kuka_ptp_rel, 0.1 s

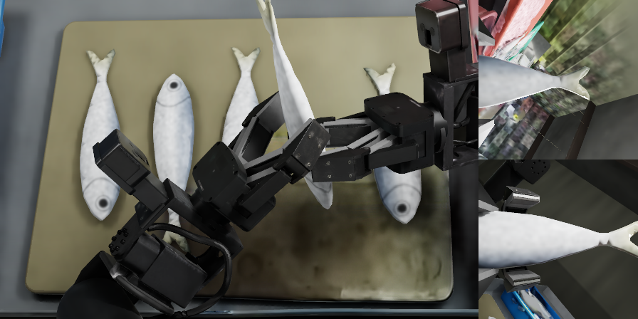R joints -50 -45 73 -92 -88 21 65, 349 -4 1018, -31 93 19, 64 35 -68, 55. L joints 15 22 -21 -127 58 8 -15, 379 2 1051, 66 -70 26, -65 -35 68, 76. Camera 153 -2 1624, 30 11 -95, 3 -99 -10

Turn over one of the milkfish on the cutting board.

R: GRIP(48.7)
L: PTP_REL {A1 -0.11, A2 -0.01, A3 0.00, A4 0.12, A5 0.03, A6 0.02, A7 0.01}
L: GRIP(69.8)
